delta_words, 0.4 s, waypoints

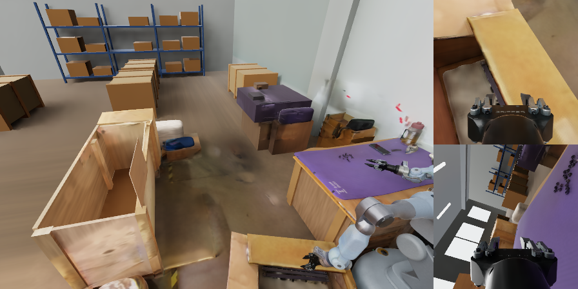R 1194 956 1278, -81 6 59, 23 95 23, 44. L 555 1330 699, -32 87 38, 53 -17 83, 55. Camera 1718, 0 53 85, 100 0 0

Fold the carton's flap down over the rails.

done
